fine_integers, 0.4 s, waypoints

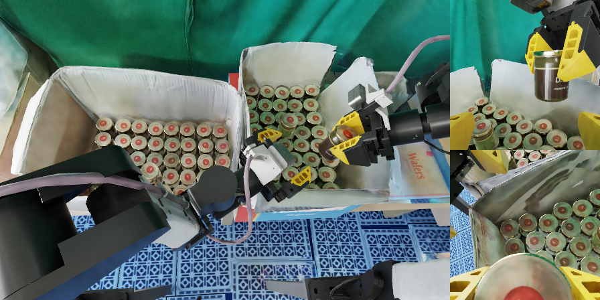R 283 -247 467, 16 75 -64, 91 -35 -20, 48. L 260 -146 461, 52 -85 4, -85 -52 -6, 80. Camera 53 5 888, 46 -5 -89, -5 -100 3
28299,-24675,46686,-20336,-12608,-7732,4783,26041,-14553,46124,15451,-9337,16747,8032

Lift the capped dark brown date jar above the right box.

27650,-22466,47411,-19561,-13090,-8182,4074,26051,-14566,46146,15427,-9323,16764,7985
